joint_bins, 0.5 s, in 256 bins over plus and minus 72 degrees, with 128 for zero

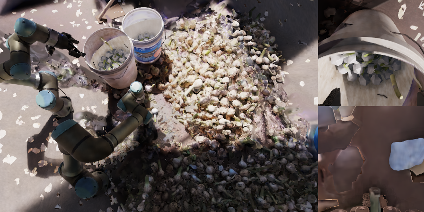R joints 110 -58 98 -130 -91 28, 535 32 12, 0 0 -100, 11 99 0, 11. L joints 72 -126 111 -103 -83 -14, 374 361 426, 48 -2 -88, 3 100 -1, 88. Camera 448 -375 1352, 14 23 -96, 86 -52 0

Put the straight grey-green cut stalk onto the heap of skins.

128 117 129 139 128 119 0 128 128 128 128 128 128 255
